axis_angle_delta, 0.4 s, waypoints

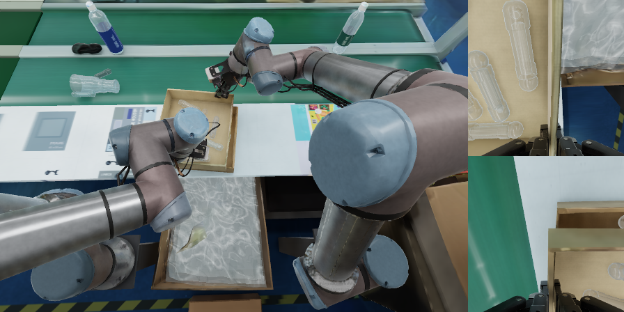R 592 25 114, 5 43 -90, -99 12 0, 9. L 311 197 116, 6 43 -90, -99 12 -1, 9. Camera 69 -8 777, 36 -3 -93, -3 -100 2

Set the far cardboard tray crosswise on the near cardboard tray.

right position: 0.1 0.2 -0.5; rotation: 0.61 -0.16 0.77 0.4; gripper: 0.0
left position: -0.2 -0.1 -0.5; rotation: 0.40 0.90 0.19 0.3; gripper: 0.0
